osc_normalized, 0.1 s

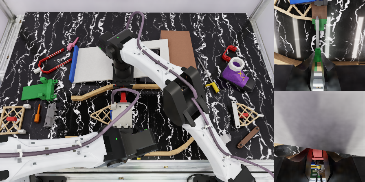R 340 30 18, -1 0 -100, 1 -100 0, 19. L 139 29 32, 50 0 -86, 1 -100 0, 10. Camera -10 -11 724, 45 -1 -89, 0 -100 1

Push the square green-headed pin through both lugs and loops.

[0.000, 0.000, 0.000, 0.000, 0.000, 0.000, 0.89, 0.013, -0.006, -0.003, 0.004, -0.005, -0.004, 1.00]
